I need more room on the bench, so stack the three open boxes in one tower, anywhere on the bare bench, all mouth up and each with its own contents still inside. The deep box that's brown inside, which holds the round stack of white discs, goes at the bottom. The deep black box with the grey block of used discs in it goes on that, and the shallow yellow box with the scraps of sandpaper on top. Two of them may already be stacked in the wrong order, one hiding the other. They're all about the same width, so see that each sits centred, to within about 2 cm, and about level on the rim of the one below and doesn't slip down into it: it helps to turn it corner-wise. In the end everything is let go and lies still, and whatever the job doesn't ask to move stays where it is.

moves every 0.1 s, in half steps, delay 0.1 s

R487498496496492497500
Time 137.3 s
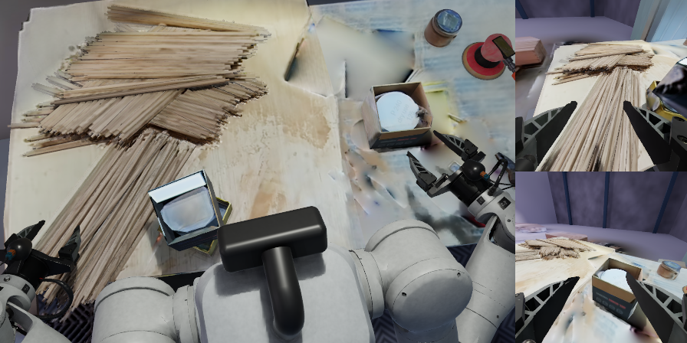C573 R592730338446525580582496557082e581712221 L394735294512560579599499486082e451717201

R475498493494484497500
R459496489491472494500
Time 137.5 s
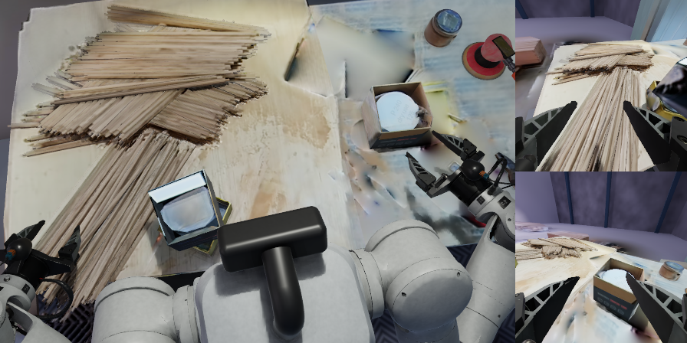C573 R590730338443526578580495560082e583712222 L394735294512560579599499486082e451717201

R450498485489466492500e562464503
R446496484490466490500e570454505
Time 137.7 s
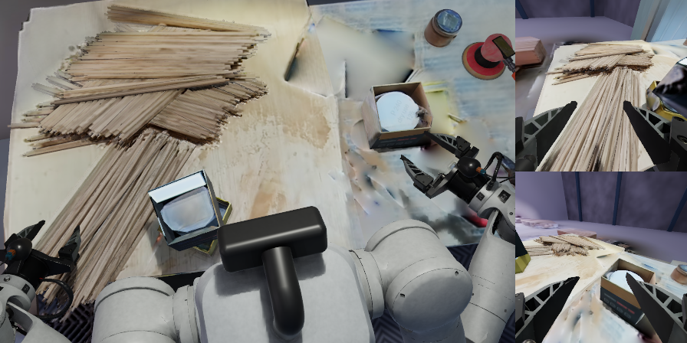C573 R586729337436530570573496568082e587710222 L394735294512560579599499486082e451717201

R444498482490464490500
R442496481490462490500
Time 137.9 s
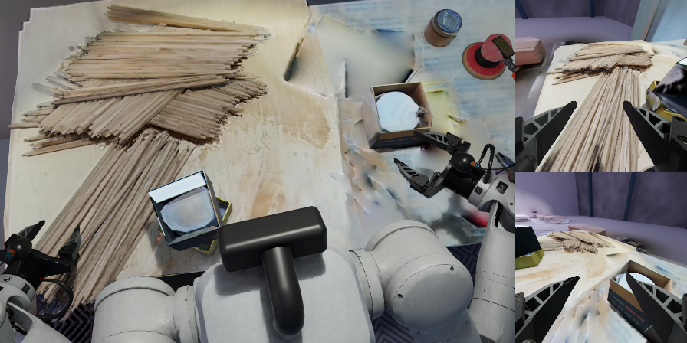C573 R581729335429535561564496577082e594706223 L394735294512560579599499486082e451717201

R444496484492464490500e566454526
R444496484492464488500e570444529
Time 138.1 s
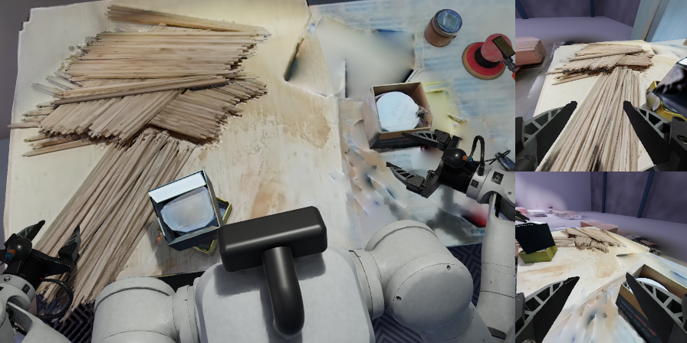C573 R575728334423539550553497585082e600702226 L394735294512560579599499486082e451717201

R445498480492462486500
R444496482494462487500
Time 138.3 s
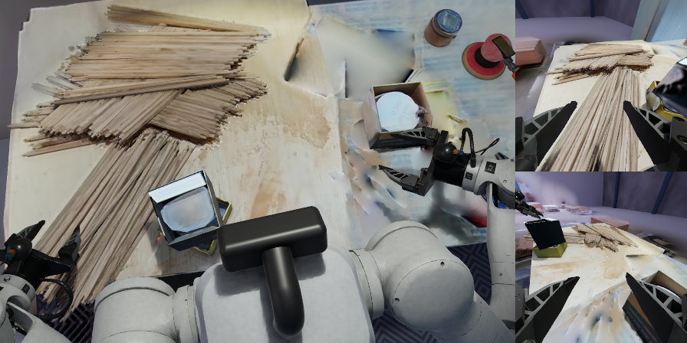C573 R568728331418545535538497592082e608697230 L394735294512560579599499486082e451717201

R446496484494464487500e556450551
R446494484494464487500e557442557
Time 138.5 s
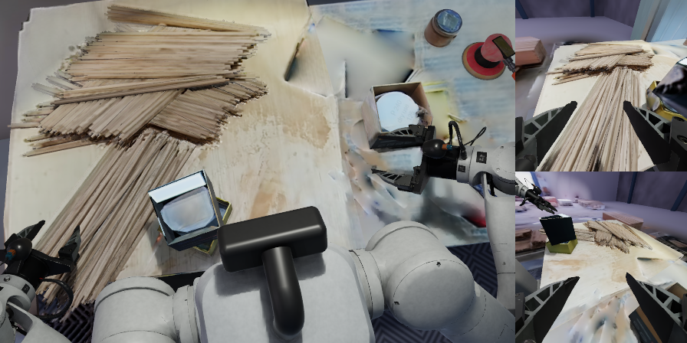C573 R564728330417548527529497596082e612694234 L394735294512560579599499486082e451717201

R445498480497462485500
R445496480498462487500
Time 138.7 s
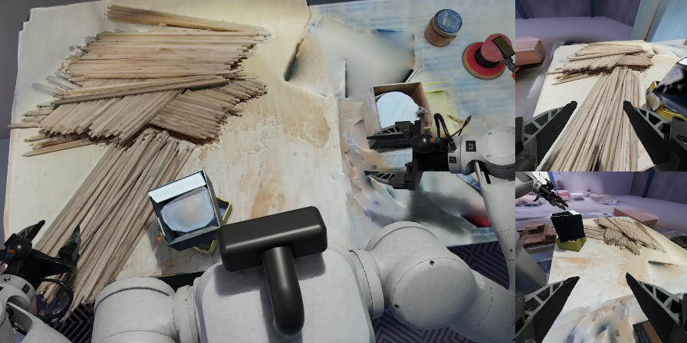C573 R558727329417553515516498599082e617688240 L394735294512560579599499486082e451717201

R444494482499462486500e537448574
R446494482499462486500e536438582
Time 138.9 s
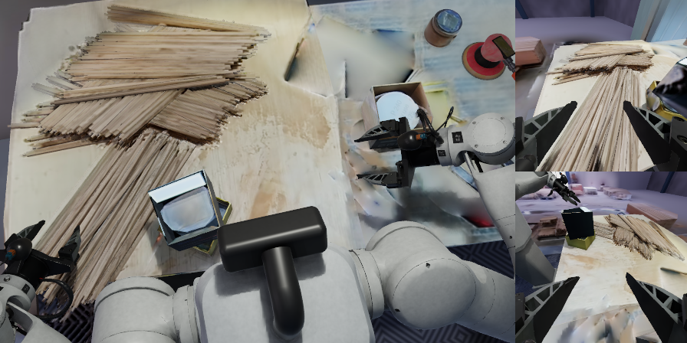C573 R551726327419558501500498600082e622683249 L394735294512560579599499486082e451717201

R447496480501462486500
R448496483502462486500
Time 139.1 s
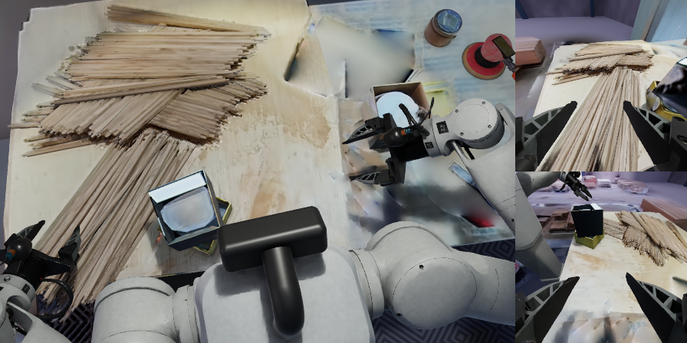C573 R547726325422562492490499599082e624678255 L394735294512560579599499486082e451717201

R446494484502462486500
R446494484502462486500
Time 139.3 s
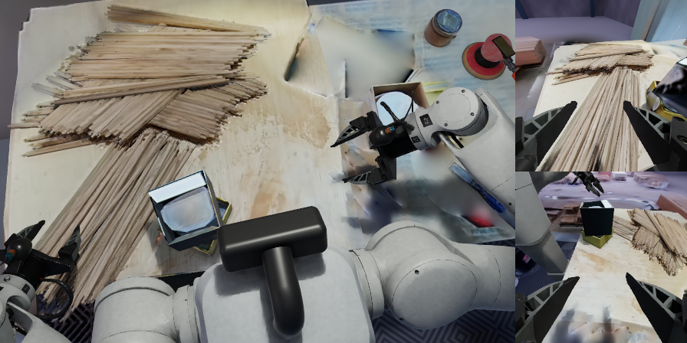C573 R540726323428566481473499596082e626670268 L394735294512560579599499486082e451717201

R448494483504462487500
R451496481506462487500
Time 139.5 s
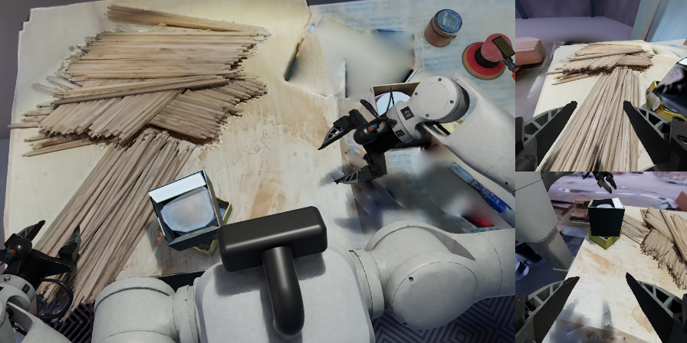C573 R536725322432569474464500593082e626663276 L394735294512560579599499486082e451717201

R451496481506462489500
R451496481504464489500
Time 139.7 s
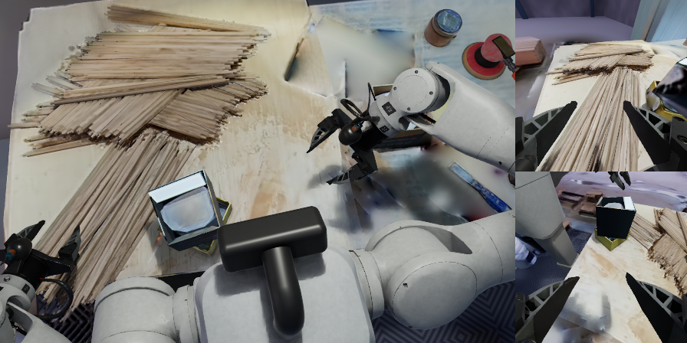C573 R531724320439573467452499588082e623654286 L394735294512560579599499486082e451717201

R450496485506464487500
R450496485508462489500
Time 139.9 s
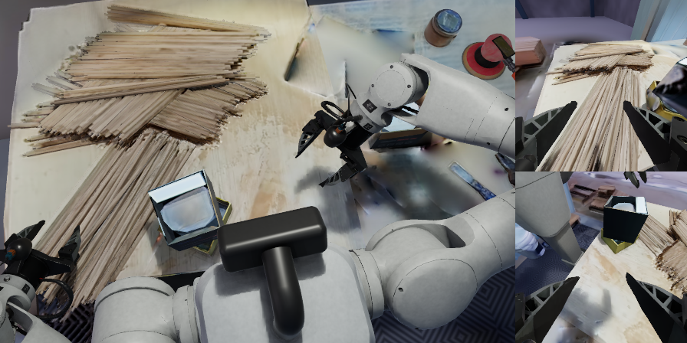C573 R526724319447576461441500581082e617646296 L394735294512560579599499486082e451717201

R448494484510462490500
R448494486510464490500
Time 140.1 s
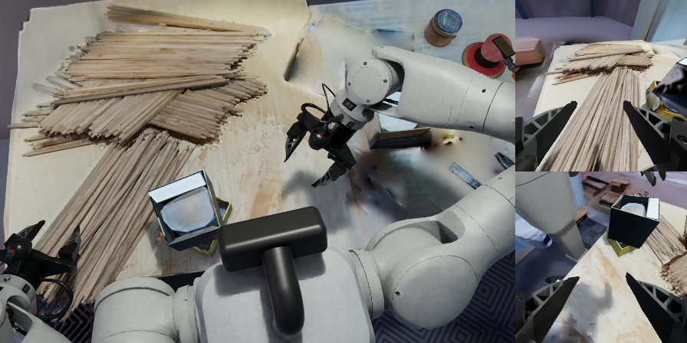C573 R521724317456579457431501572082e610640304 L394735294512560579599499486082e451717201

R448492486510462492500e424472561
R448494486509462494500e423478555
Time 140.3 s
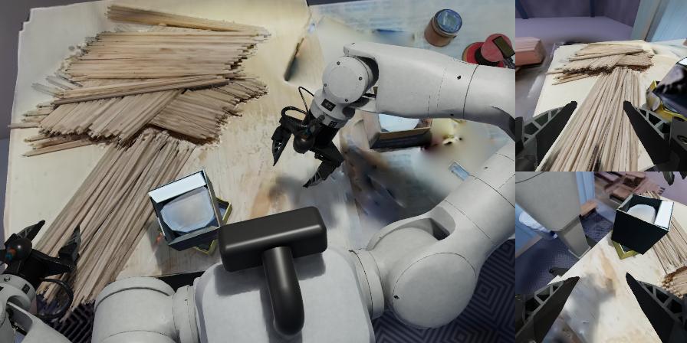C573 R516723316465582455422501563082e602635311 L394735294512560579599499486082e451717201

R446494484511462494500
R448494484511462494490
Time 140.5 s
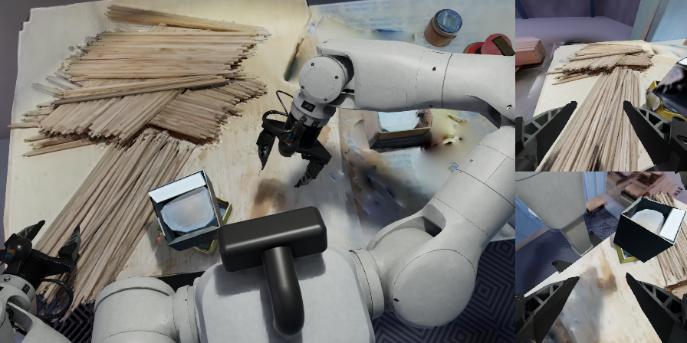C573 R510723314473585454415501552082e594633316 L394735294512560579599499486082e451717201

R448494486511462494490
R447494488513462494484
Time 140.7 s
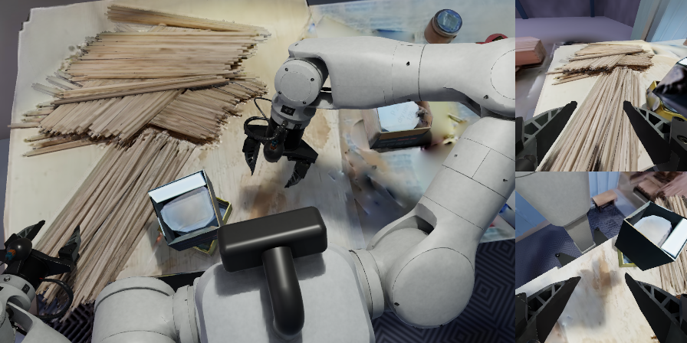C573 R505722313481587454409502540076e585630320 L394735294512560579599499486082e451717201

R447492488513462496489
R448492486513462496485
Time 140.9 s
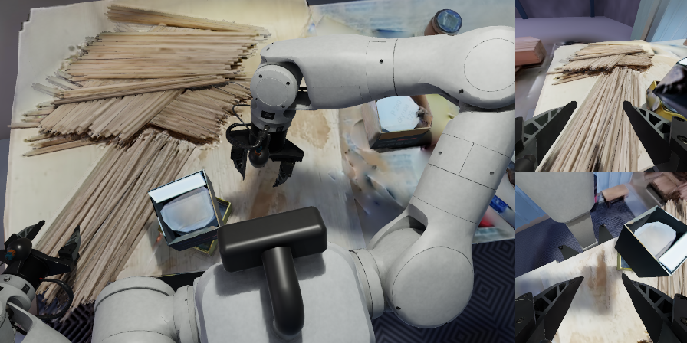C573 R500721312489589457404502528066e577628323 L394735294512560579599499486082e451717201

R448494486513464496489
R448494486513462498484
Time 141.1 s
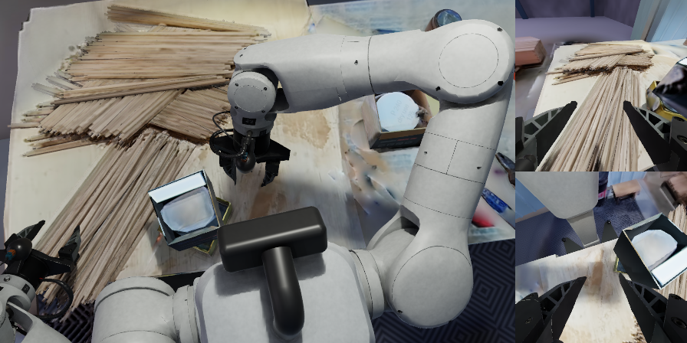C573 R495721310496592460401503516057e568627324 L394735294512560579599499486082e451717201

R447494488514462501489
R467496492508478501494
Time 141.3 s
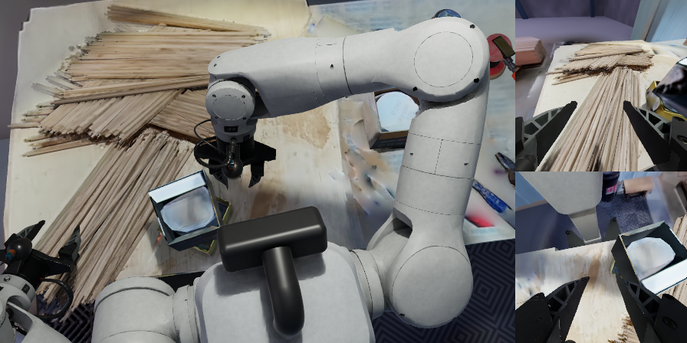C573 R488720309503594466400503499045e559625325 L394735294512560579599499486082e451717201

R471498493506482501489
R469500494508478499490
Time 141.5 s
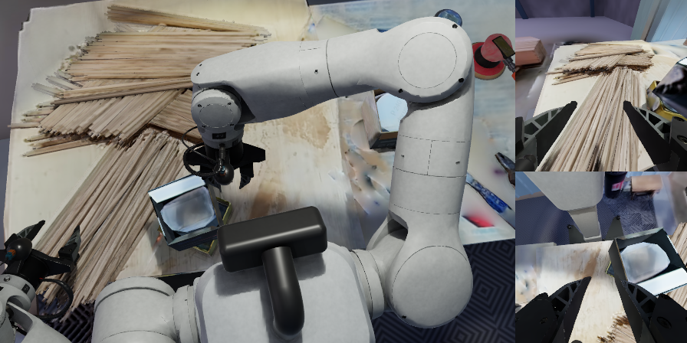C573 R486720308504594467400503495042e555625325 L394735294512560579599499486082e451717201

R467500490508476499494
R483498495504486501500
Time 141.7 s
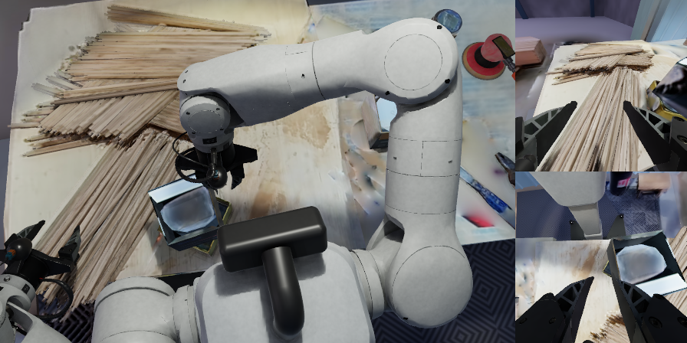C573 R483720308507595470401503487035e551625324 L394735294512560579599499486082e451717201

R484500497504488501500
R484502497504488501500
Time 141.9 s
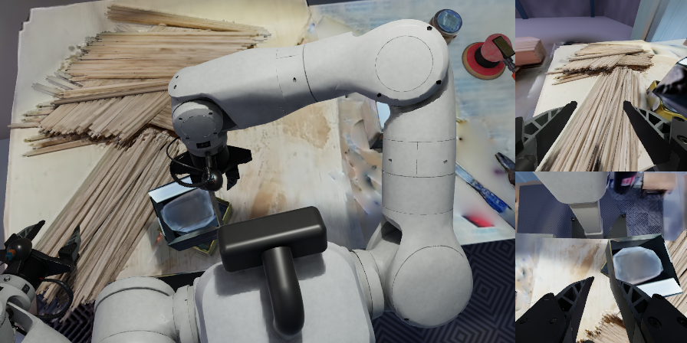C573 R481720307508596472401503483035e548625324 L394735294512560579599499486082e451717201

R483502493504488501500
R487502496504490501500
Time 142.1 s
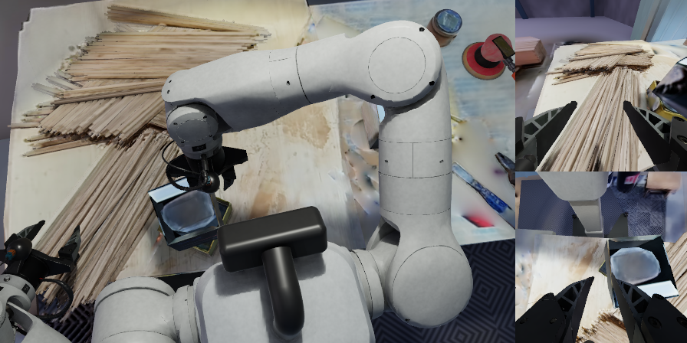C573 R480721307509596474402504479034e546625324 L394735294512560579599499486082e451717201

R489500496502490500500
R490500498502490502500e483490491
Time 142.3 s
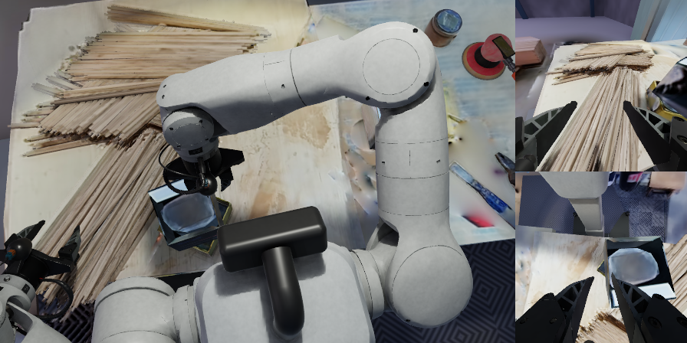C573 R478721306510597476403504476034e544624323 L394735294512560579599499486082e451717201

R490500498502492502500e484488489
R490500498502492500500
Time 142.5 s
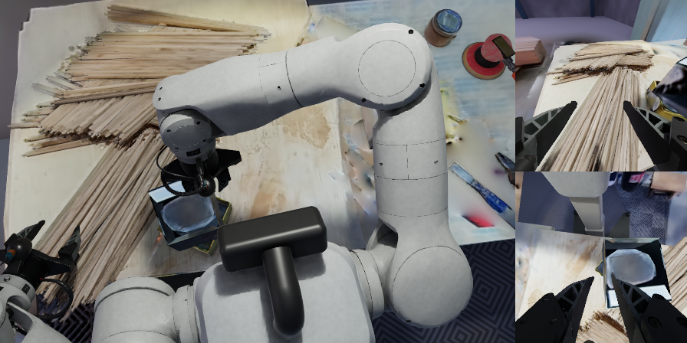C573 R477721306510597477404503473034e543624323 L394735294512560579599499486082e451717201

R492500499
hold
